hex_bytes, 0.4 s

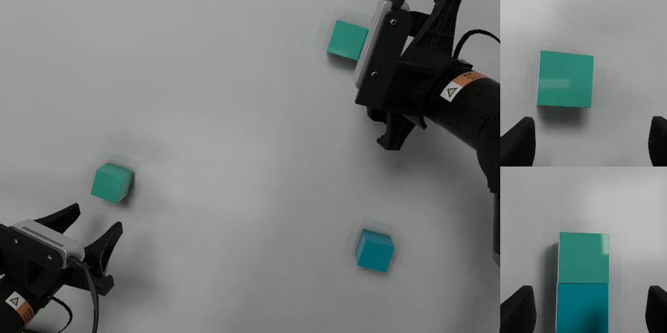R 144 486 304, -33 59 73, 23 -70 67, 64. L -211 651 144, 44 48 76, 90 -17 -41, 65. Camera 930, 0 95 33, 100 0 0

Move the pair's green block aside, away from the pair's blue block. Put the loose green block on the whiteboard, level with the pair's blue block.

84E7E89EC8737A78625B683677893298A96F9A15C6
